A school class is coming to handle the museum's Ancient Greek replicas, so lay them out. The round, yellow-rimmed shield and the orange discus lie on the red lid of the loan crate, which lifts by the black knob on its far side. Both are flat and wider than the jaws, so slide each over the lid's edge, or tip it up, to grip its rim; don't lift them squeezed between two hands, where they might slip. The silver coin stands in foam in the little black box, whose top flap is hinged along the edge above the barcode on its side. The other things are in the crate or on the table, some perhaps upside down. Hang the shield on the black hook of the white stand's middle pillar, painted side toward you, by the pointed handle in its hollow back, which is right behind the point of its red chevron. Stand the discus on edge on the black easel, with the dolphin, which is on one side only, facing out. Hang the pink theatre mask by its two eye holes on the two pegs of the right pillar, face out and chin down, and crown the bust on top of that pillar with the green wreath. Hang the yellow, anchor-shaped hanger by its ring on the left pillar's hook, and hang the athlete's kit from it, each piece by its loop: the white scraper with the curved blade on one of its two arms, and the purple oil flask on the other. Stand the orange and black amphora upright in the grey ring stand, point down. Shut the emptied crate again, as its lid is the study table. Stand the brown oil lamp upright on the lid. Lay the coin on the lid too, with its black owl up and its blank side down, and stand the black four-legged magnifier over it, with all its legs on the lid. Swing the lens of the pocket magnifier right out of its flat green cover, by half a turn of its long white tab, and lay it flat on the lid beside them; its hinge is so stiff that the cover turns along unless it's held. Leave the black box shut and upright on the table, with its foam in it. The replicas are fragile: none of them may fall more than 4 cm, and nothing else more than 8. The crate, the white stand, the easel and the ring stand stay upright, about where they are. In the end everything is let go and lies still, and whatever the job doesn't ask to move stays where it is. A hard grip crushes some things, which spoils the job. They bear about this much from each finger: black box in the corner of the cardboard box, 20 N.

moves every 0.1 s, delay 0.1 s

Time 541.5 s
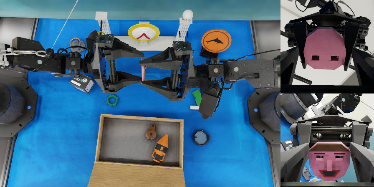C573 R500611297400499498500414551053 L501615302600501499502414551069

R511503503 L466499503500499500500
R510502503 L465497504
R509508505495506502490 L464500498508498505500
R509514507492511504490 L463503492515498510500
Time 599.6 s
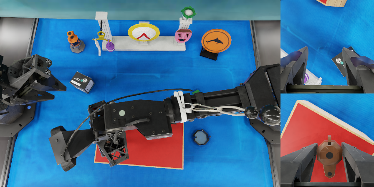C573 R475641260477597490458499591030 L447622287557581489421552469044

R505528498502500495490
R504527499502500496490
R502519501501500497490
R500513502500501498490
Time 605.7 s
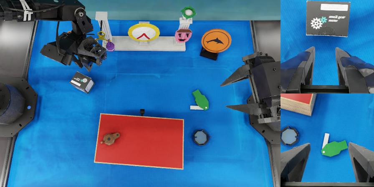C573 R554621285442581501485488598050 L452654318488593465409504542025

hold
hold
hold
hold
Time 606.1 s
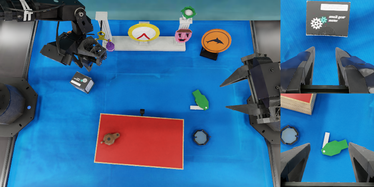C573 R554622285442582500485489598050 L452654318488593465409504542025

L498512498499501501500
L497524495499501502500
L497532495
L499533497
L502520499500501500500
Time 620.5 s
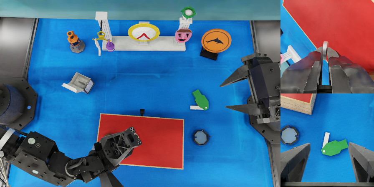C573 R554622285442582500485489598050 L496640260557575533434566464004

L504496499
L503496499
L503496499
L503496499
L503496499
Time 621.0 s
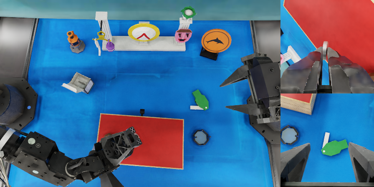C573 R554622285442582500485489598050 L496640260558575533435566463004

L503496499
L503496499
L502497499
L502498499
L501498500
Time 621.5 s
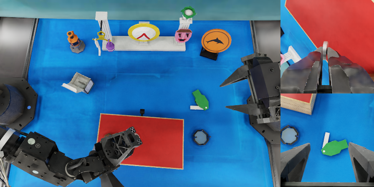C573 R554622285442582500485489598050 L497640260558574533435567463004

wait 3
L499508501501500501497
L497517503501500502497
L497520502
L496521503502501503497
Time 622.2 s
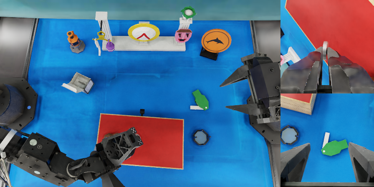C573 R554622285442582500485489598050 L497641259559574533436567463004

L496517504
L495516504
L497509503501500501497
L499504501500500500497
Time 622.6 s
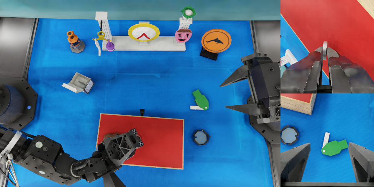C573 R554622285442582500485489598050 L498645259559574533435567464004

L498503502
L498503502
L497504503
L497503503
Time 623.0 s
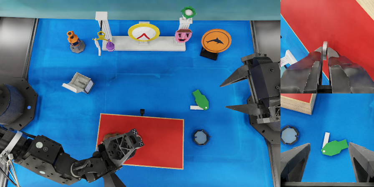C573 R554622285442582500485489598050 L498645259559574532436567463004

L497504503
L497504503
L497504503
L498503501
L498502501
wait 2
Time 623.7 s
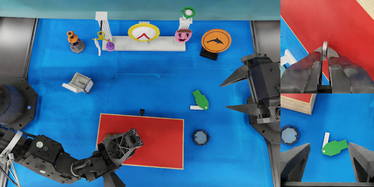C573 R554622285442582500485489598050 L497645259559574532435567464004

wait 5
L500500500500500500515
L500499500500500500515
L500500500500500500511
hold
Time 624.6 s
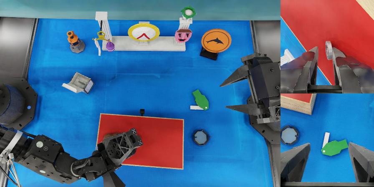C573 R554622285442582500485489598050 L497645259559574533435567464017

hold
hold
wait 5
R497514487499503491520 L495501498
R492527474498505482520 L490501496500501501500
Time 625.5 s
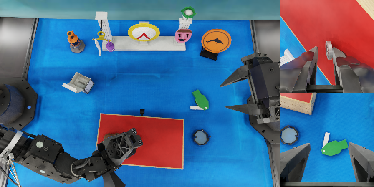C573 R553622285444583501486489598054 L497646259558574533435567463018

R490540460498505474511 L488500494
R491546457499506470500 L488497491
R492550458499507469500 L488494490
R493550458499507470500 L488492491
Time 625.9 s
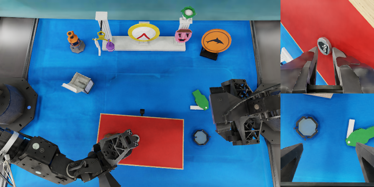C573 R550637272473596501493497600069 L494647259557575533434566464018

R499552471499505477500 L483483490
R506554483499503484500 L478475489499499499500
R503532493499502494500 L469473504493495500500
R500510497 L461476520487490501500
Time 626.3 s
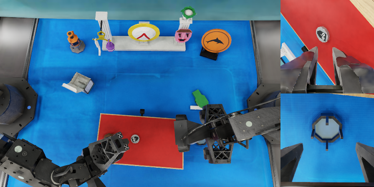C573 R549656263500600501498499600069 L487641257557575533435566462018

L456478534481486500500
R501497499 L454479540479484499500
R500497499 L453481540477482497500
R500497499 L452482539476482495500
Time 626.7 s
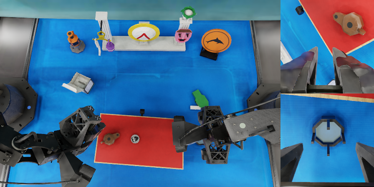C573 R549658263501600500499500600069 L472632268553581525445555438018

R500497499 L452483538474480492500
R500497499 L453483538474479489500
R500497499 L458485534477480487500
R500497499 L463488530479481486500
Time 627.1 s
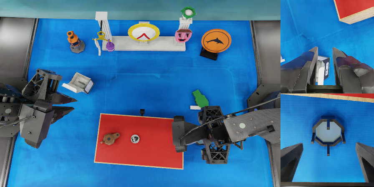C573 R549658263501600500499500600069 L455624282559580513470537412018

R500497500 L480493516487488491500
R500498499 L495497505494496496500
L502501497
L503503497
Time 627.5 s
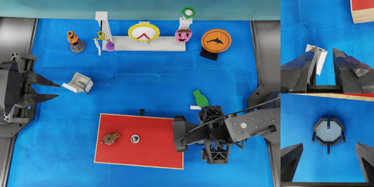C573 R549657262501600500499500600069 L447621288567574510487525404018

L503504498
L503504498
L502504499
L502504499
L502504499
L501503499
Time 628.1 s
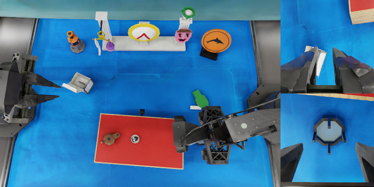C573 R549657262500600500499500600069 L448621288566574510486525404018

hold
hold
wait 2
R503510501
R505521501501500499500
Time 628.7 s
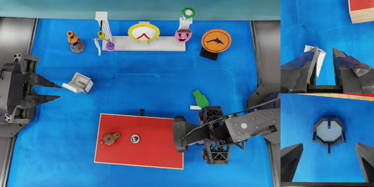C573 R549657262500600500499500600069 L448621288566575510486525404018

R507527502
R507529501501500497500
R506527502
R506525502
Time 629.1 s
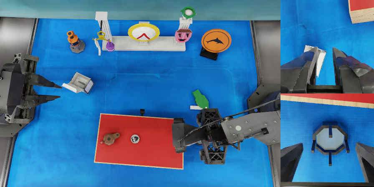C573 R549664262499600500499500600069 L448621288566575510486525404018

R506520502
R506515502
R506513502
R507513502
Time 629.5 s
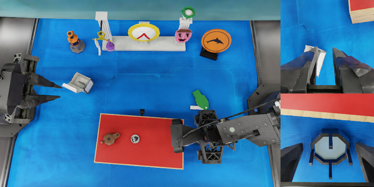C573 R549669262499600500499500600069 L448621288566575510486525404018

R503508502500500499500
R500503501
R501503502
R501503502
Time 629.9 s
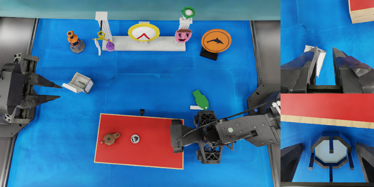C573 R549670262499600500499500600069 L448621288566575510486525404018

R502503502
R502503502
R502503502
R501502502
R501502501
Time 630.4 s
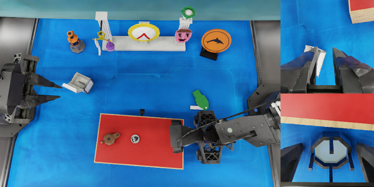C573 R549671262500600500499500600069 L448621288566575510486525404018

hold
hold
hold
R500500501500501500460
R501500500500501500460
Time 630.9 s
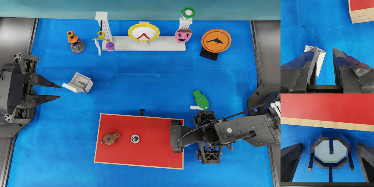C573 R549671262500600500499500600063 L448621288566575510486525404018

R500500501500500501460
R501500501500500500460
R501500501500500500460
R501500501500501500460
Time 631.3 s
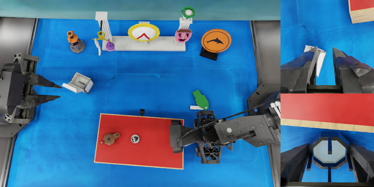C573 R549671262500600500499500600049 L448621288566575510486525404018

hold
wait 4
R497481501500501502490 L512499504498498491540
R492462501499502505490 L523498509495496481540
R490454506496508514490 L534495513493495475538
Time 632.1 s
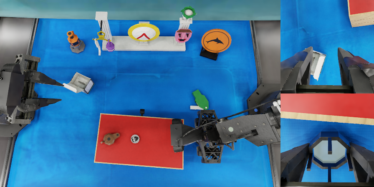C573 R549668263499600500500500600049 L450621288570570509487525404041

R487455510494514522490 L539494515492495473519
R483456514492519529490 L541492515492497473508
R479455515491520532490 L541490514492499474500
R475452515489520533490 L541487514491500475500
